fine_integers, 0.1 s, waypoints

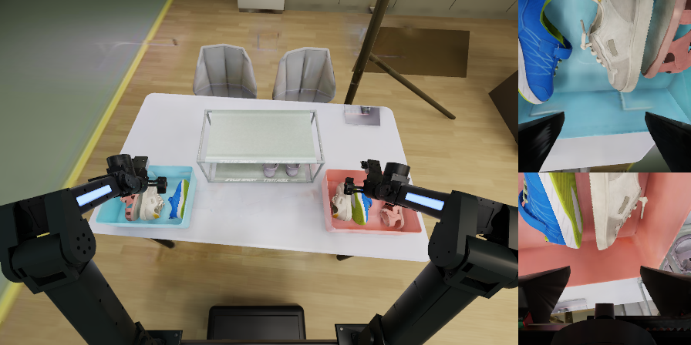R 444 -378 138, 48 8 -87, 9 99 14, 82. L 467 407 143, 39 13 -91, -3 99 13, 83. Camera 151 -1 859, 45 -1 -89, -2 -100 0
44387,-37812,13821,1734,26314,1547,8231,46741,40715,14348,-7,27339,1806,8285

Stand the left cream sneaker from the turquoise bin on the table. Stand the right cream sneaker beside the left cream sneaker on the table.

44383,-37823,13839,1772,26329,1570,8337,46316,42617,13885,137,27605,1525,8380
